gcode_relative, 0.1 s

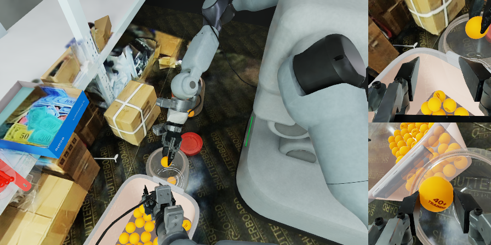R 315 250 234, 0 71 -70, 74 -47 -48, 37. L 311 373 290, 58 -62 -53, -80 -54 -25, 47. Camera 129 578 1023, 19 -54 -82, -94 -33 0

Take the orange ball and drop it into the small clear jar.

T1 G91 G1 X0.0 Y-0.4 Z-3.0 A-0.3 B-0.5 C0.4 S52.7
T2 G91 G1 X-0.4 Y14.2 Z-14.6 A2.8 B2.6 C0.9 S47.3
